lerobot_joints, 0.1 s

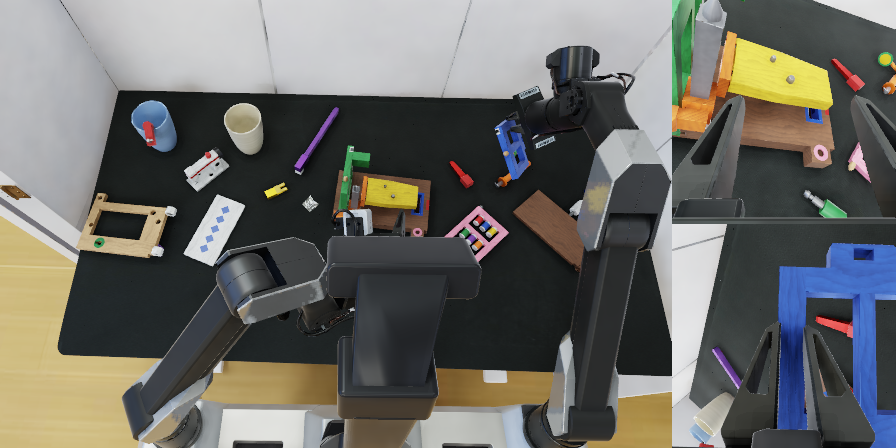R joints 0 129 -124 46 11 67, 534 -294 154, 45 22 -86, -78 -38 -50, 17. L joints -60 131 -46 -75 45 -28, 343 -35 126, 92 -26 -30, -13 -91 39, 69. Camera -30 40 968, 39 1 -92, 1 -100 -1
{"right_j1.pos": 0.2, "right_j2.pos": 129.2, "right_j3.pos": -124.3, "right_j4.pos": 45.8, "right_j5.pos": 11.3, "right_j6.pos": 67.0, "right_grip.pos": 18, "left_j1.pos": -60.3, "left_j2.pos": 130.8, "left_j3.pos": -46.5, "left_j4.pos": -75.2, "left_j5.pos": 44.8, "left_j6.pos": -27.9, "left_grip.pos": 73}

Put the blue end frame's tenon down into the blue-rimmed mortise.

{"right_j1.pos": 3.2, "right_j2.pos": 128.5, "right_j3.pos": -124.6, "right_j4.pos": 50.6, "right_j5.pos": 19.6, "right_j6.pos": 79.3, "right_grip.pos": 0, "left_j1.pos": -60.3, "left_j2.pos": 130.8, "left_j3.pos": -46.5, "left_j4.pos": -75.2, "left_j5.pos": 44.8, "left_j6.pos": -27.9, "left_grip.pos": 74}
